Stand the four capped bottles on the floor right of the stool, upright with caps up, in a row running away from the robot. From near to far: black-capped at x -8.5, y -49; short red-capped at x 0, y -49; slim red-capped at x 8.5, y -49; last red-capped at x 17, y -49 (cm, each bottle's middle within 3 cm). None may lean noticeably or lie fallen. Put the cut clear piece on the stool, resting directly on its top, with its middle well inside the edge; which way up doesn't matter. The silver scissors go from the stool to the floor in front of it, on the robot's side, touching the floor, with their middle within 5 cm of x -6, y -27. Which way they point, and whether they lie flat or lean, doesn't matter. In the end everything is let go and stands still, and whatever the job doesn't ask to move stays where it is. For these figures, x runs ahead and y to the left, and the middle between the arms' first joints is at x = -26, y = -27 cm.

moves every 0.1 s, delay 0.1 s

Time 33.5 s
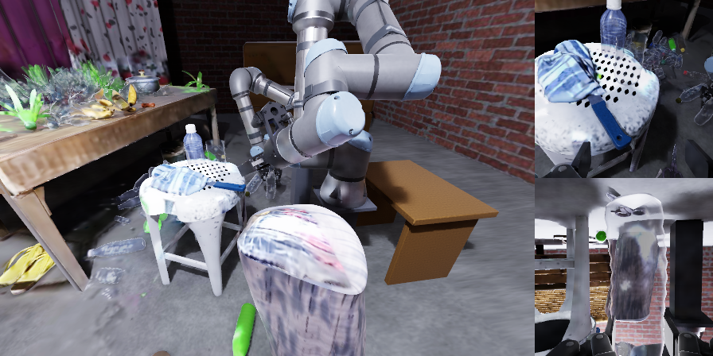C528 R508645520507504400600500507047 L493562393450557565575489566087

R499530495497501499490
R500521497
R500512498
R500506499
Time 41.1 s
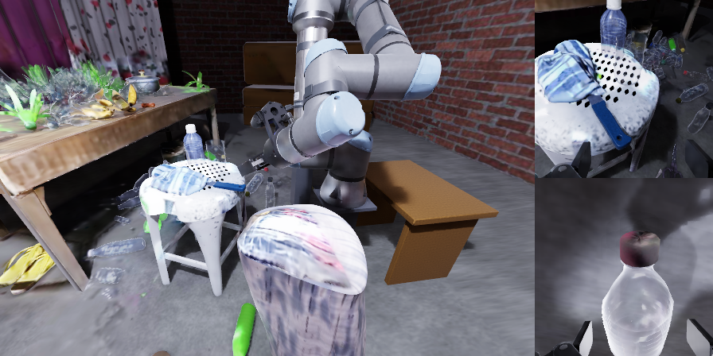C528 R619679550519588457591501542088 L493562393450557565575489566087

R502511495
R502511494
R502512494
R502512494
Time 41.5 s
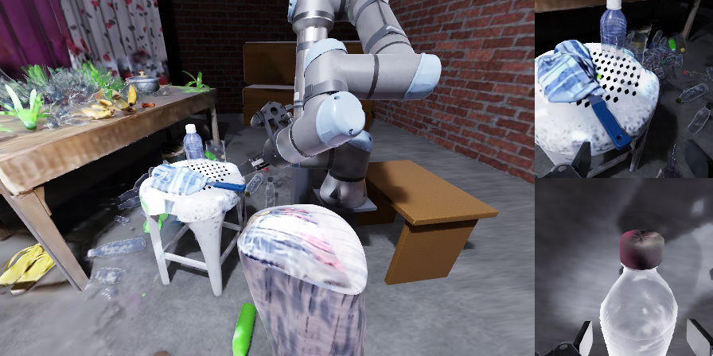C528 R619682549519588457591501542088 L493562393450557565575489566087

R502512494
R502509496500500500492
R501506497500500500492
R501503498500500500460
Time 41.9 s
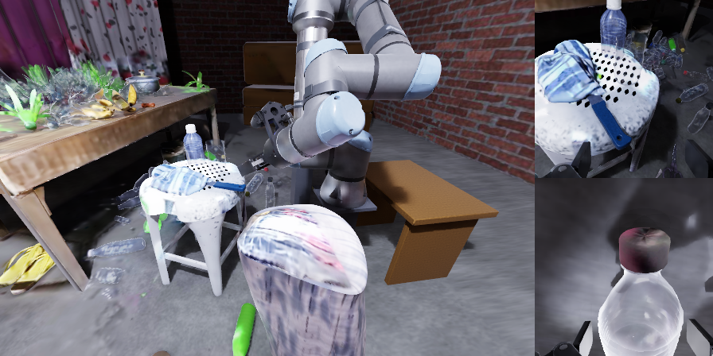C528 R620685548519588457591501542088 L493562393450557565575489566087

R500501499500500500460
R500500500500500500460
R500500500500500500460
R500499500500500500460
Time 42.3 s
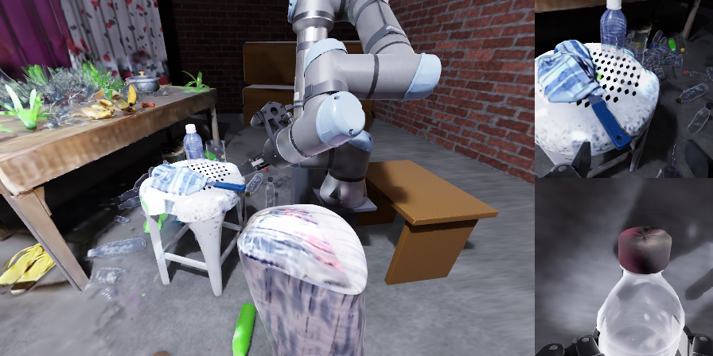C528 R620685548519588457591501542063 L493562393450557565575489566087

R500500500500500500460
R500500500500500500460
R500500500500500500460
R500491500
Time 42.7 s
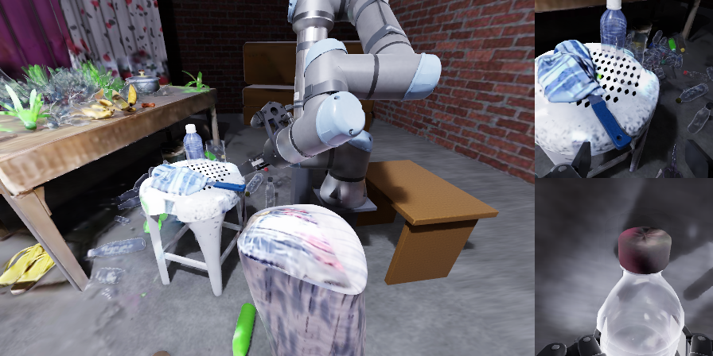C528 R620685548519588457591501542063 L493562393450557565575489566087

R500482500
R498466502500501499490
R495453503500503499490
R486449509499507498490
R477450515499511497490
